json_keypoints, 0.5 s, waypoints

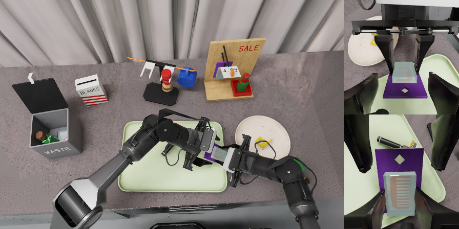R 250 -158 100, 45 64 -62, 89 -37 27, 38. L 257 -122 134, -5 -69 -72, -88 37 -30, 69. Camera 17 -8 848, 46 0 -89, -3 -100 -2
{"right": {"points": [195.8, -234.9, 174.2, 224.4, -147.4, 92.1, 275.7, -168.5, 107.7]}, "left": {"points": [262.9, -38.7, 220.9, 217.9, -104.9, 121.0, 296.2, -138.2, 147.7]}}

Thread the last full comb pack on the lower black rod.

{"right": {"points": [202.4, -232.7, 181.6, 249.1, -150.8, 103.7, 288.1, -174.1, 117.0]}, "left": {"points": [268.4, 12.7, 253.1, 228.4, -55.5, 152.1, 312.1, -79.9, 175.9]}}
